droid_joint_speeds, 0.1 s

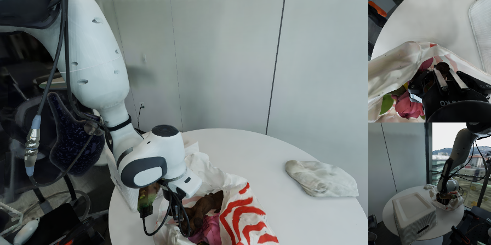R joints -1 26 -1 -145 15 173 21, 444 -35 51, 3 3 -100, 61 79 4, 25. Camera 194 -377 605, 61 67 -43, 71 -70 -8

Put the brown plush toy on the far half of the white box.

[0.00, 0.00, 0.00, 0.00, 0.00, 0.00, 0.00, 1.00]
